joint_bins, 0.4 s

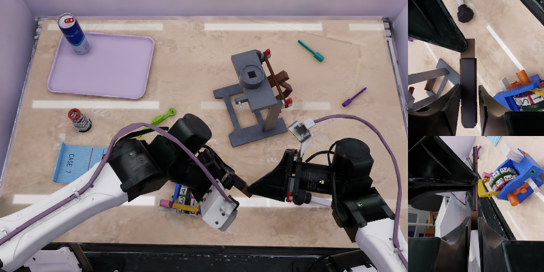R joints 14 54 28 2 -64 39, 175 -97 193, 19 96 -19, 43 -25 -87, 9. L joints -54 85 74 -40 32 78, 191 -40 200, -9 -74 -67, -66 55 -51, 22. Camera 1 -10 907, 37 3 -93, 2 -100 -2

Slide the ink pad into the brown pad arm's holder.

128 127 128 128 128 128 0 128 128 128 128 128 128 120
